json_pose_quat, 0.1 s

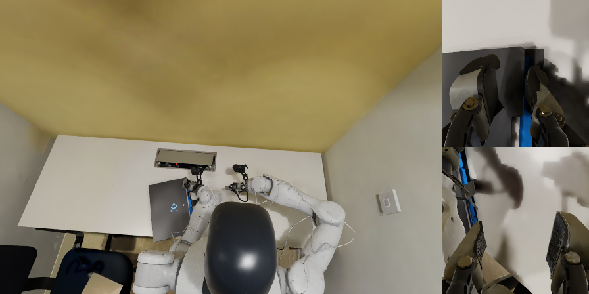R 408 -5 121, 9 64 -77, 20 -76 -61, 59. L 452 267 35, 48 68 -55, 23 -70 -67, 23. Camera 75 31 1362, 43 3 -90, 7 -100 0
{"right": {"position": [0.408, -0.005, 0.121], "rotation": [0.334, -0.936, -0.080, -0.077], "gripper": 0.059}, "left": {"position": [0.452, 0.267, 0.035], "rotation": [0.385, -0.880, -0.011, -0.276], "gripper": 0.023}}

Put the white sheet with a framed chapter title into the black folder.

{"right": {"gripper": 0.060}, "left": {"position": [0.453, 0.265, 0.036], "rotation": [0.386, -0.880, -0.010, -0.277], "gripper": 0.036}}
